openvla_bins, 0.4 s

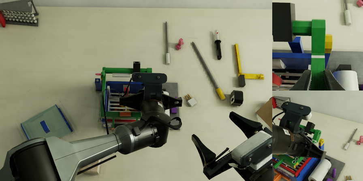R 172 83 605, -50 -61 61, 85 -46 24, 99. L 38 2 801, -2 -37 93, 100 2 2, 15. Camera 849, 4 -42 -91

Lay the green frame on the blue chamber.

128 128 128 128 128 128 254 128 131 135 128 128 128 0
